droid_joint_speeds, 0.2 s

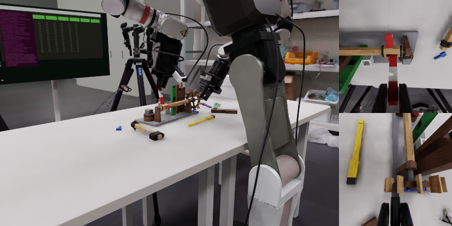R joints -13 -48 28 -94 104 -47 -5, 256 -185 78, 13 57 -81, 96 11 24, 15. L joints -81 41 -98 -120 -147 -79 -29, 268 83 163, 32 4 -95, -13 99 0, 15. Camera -592 821 316, 72 -66 -24, -68 -74 0

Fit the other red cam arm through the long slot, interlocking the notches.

[0.00, 0.00, 0.00, 0.00, 0.00, 0.00, 0.00, 0.89, -0.01, -0.02, -0.06, 0.03, -0.02, 0.04, -0.04, 1.00]
